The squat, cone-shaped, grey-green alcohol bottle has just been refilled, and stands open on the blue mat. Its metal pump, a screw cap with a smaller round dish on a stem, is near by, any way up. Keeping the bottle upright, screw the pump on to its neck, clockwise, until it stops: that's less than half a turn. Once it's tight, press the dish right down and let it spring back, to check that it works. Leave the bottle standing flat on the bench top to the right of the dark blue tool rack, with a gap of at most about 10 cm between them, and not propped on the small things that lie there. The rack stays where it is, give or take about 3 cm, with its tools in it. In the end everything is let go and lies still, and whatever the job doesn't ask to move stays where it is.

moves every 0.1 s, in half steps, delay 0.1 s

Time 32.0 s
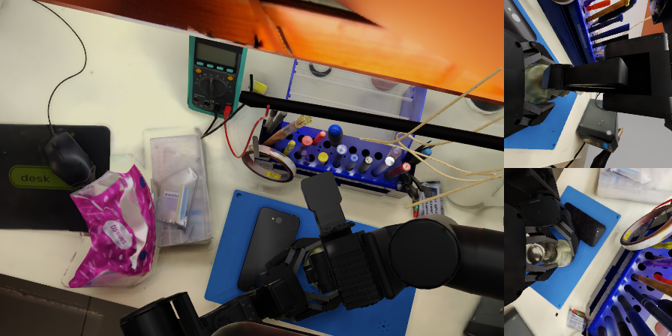C581 R537750253500600500598500519044e611658233 L541758254585531542544500410077e435688203

R499502496498602500490
R499502494498604500490
R499502494500604502490
R495504493498602502490
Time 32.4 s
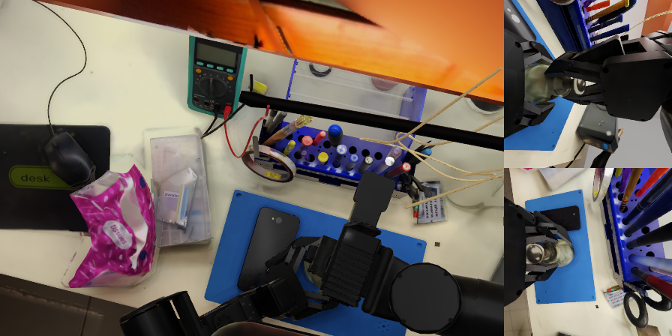C581 R538750254501600501584500445044e610668221 L541758254585531542544500410077e435688203

R493504491498602502490
R491504493498602502490e444550475
R489502491499558504490e465526495
R489500495500512502490
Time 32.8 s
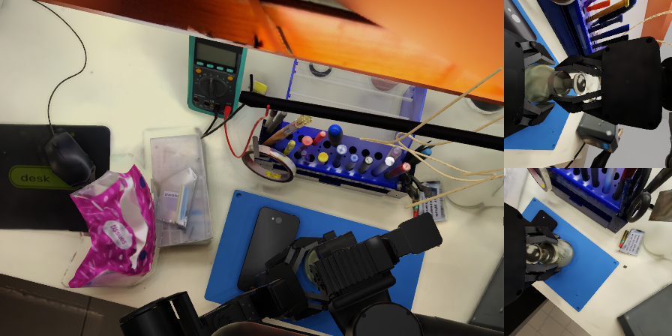C581 R538750253501600500535500406044e604677214 L541758254585531542544500410077e435688203

R494500499
R494500499
R494500499
R494500499
R494500499
R494500499
R494500499
R494500499
R494500499
R494500499
R494500499
R494500499500500502516
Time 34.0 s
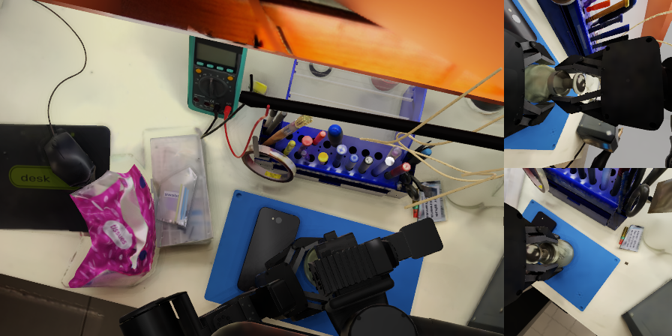C581 R538750253501600500534500406044e603677214 L541758254585531542544500410077e435688203

R494500499500500502516
R496500499500500502512
hold
hold
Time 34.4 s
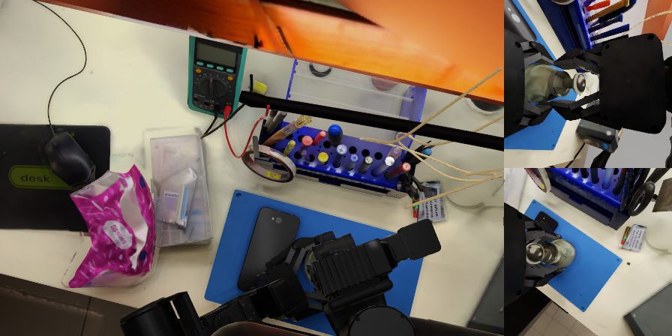C581 R537750252499600500535501406058e603677214 L542758254585531542544500410077e435688203

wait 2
R500488500500496500500
R500476500500490500500
R501470504500488500500
R501470504500488498500e515472540
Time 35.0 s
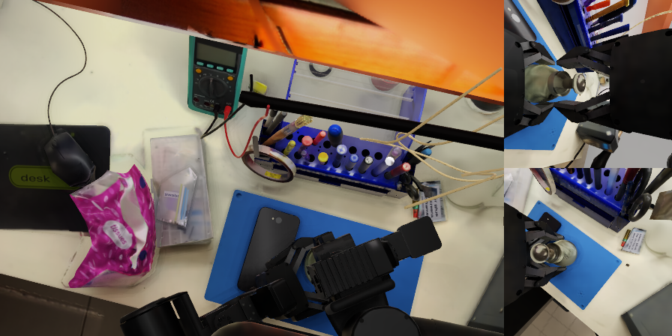C581 R537746252499600500540500408058e605675216 L542758254585531542544500410077e435688203

R500474502502488498500e514468545
R501472508504488499500
R503470504500488500500
R502470502500488500500e515468534
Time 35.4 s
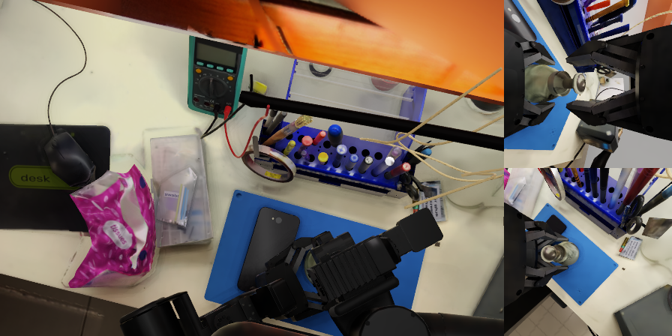C581 R536741252499600500547500412058e607670222 L541758254585531542544500410077e435688203

R501470504502488500500e514464541
R503472508502488498500
R503484504502494498460
R502496502500498500460
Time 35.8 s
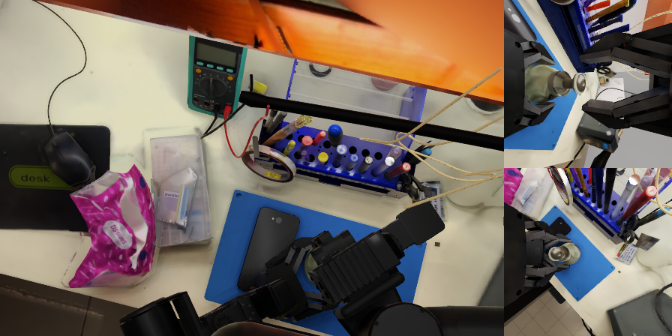C581 R536736253500600500553500415046e609666226 L541758254585531542544500410077e435688203

R502500500500500500460
R503500504502502500473
R502500500500500500487
Re499494508
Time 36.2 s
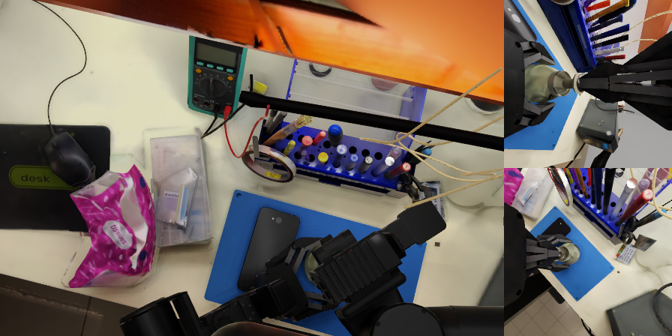C581 R537736252500600500553500415000e610666227 L541758254585531542544500410077e435688203

Re499494508
R501498504
R498502502
R498506500
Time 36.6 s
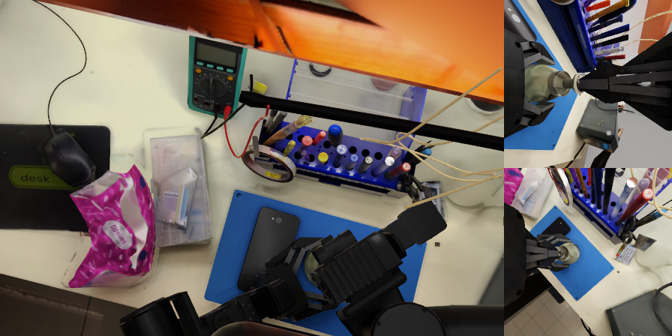C581 R537736253500600500553500415000e610665227 L541758254585531542544500410077e435688203

R500508500
R500508498e498482527
R500506498e496476533
R503502504
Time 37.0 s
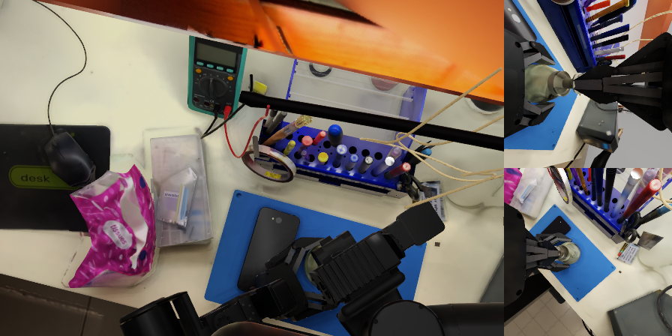C581 R536738252499600500553500415000e609664229 L541758254585531542544500410077e435688203

R502504502
R502504500
R502506500e497484521
R502508500e495482525
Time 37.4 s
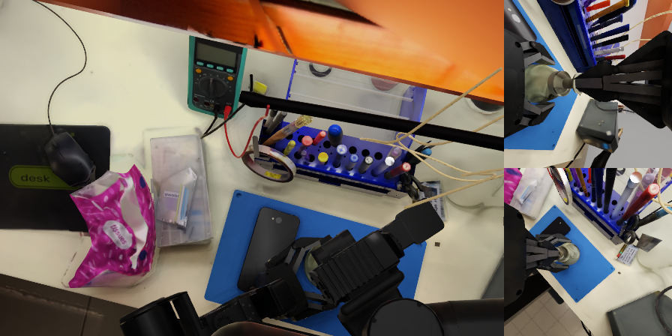C581 R536738253499600500553501415000e609662231 L541758254585531542544500410077e435688203

R504504499
R502506500
R502506500
R504508499
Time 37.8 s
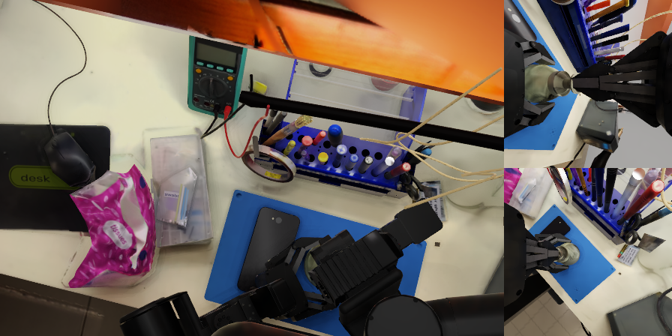C581 R536739253499600500553501416000e608660234 L541758254585531542544500410077e435688203

R504508497e496490513
R504506497e496490513
R504504497
R504504497
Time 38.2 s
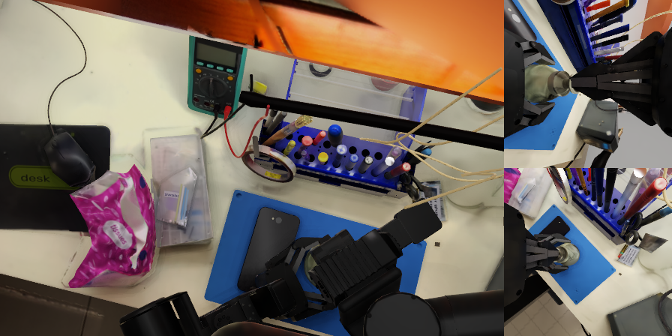C581 R536739253499600500553501415000e608660235 L541758254585531542544500410077e435688203

R504504497
R504504497
R504504497
R504504497
R504504497
R504504497
R504504497
R504504497
R504504497
R504504497
R504492497 L500500500500500500528
R504480497 L500500500500500500528
R502472498 L500500500500500500524
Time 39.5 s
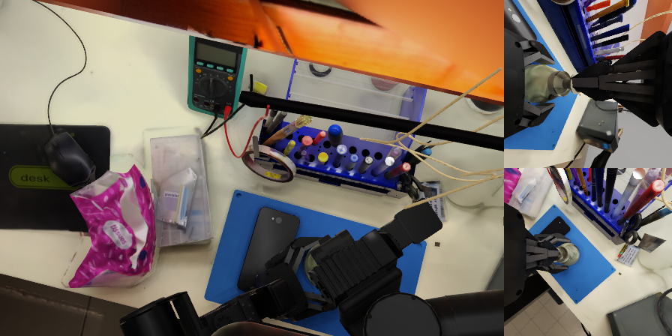C581 R536738253499600500553501415000e608659235 L541758254585531542544500410088e435688203

R502472500 L500500500500500500508
R503476504502494500540 L491496495e483498510
R503482504502486500540e505466522 L485492492e473494510
R502488502500486500540e505466524 L478490489
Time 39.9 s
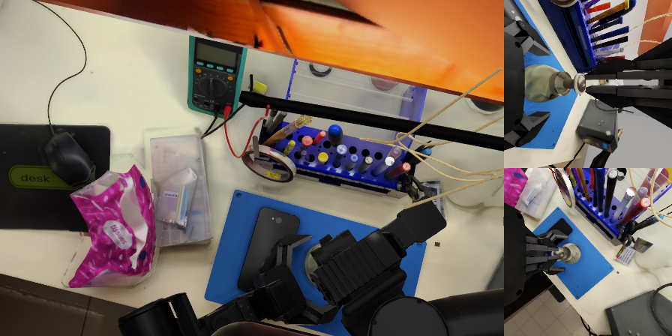C581 R536733252499600499557500418030e609656238 L540758253585531542544500410104e433688204

R503488506502488500540 L476488489
R503490504500490500540 L474490485
R502492502500490498540 L474490487
R502490502500492498535 L474490489
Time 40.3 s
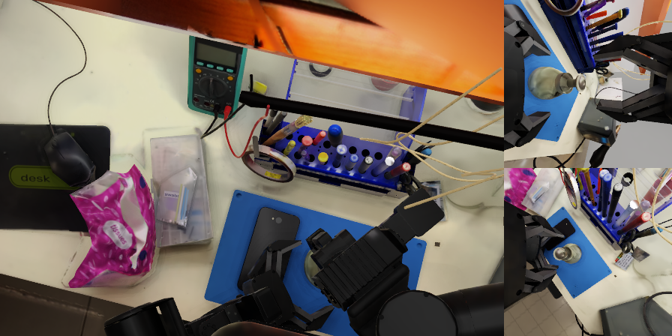C581 R537731253500600500564500423084e610651240 L535755250586530542544500410104e428686203

R500490500500490500522 L474488489
R502494502500492500510 L481492492
R504496501e500480512 L479492495
Re498482514 L476488499
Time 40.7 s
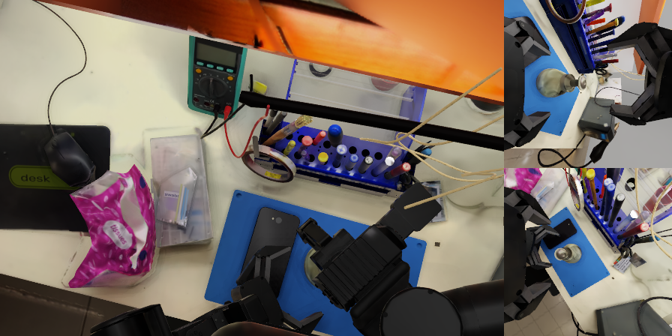C581 R537730252500600499567499426107e611649241 L531753249586530542544500410104e423684201

R501496504502496500500 L471488498498498502500
R500496500 L471488498
L471486498
R502498500500498500500 L471488498500498502500
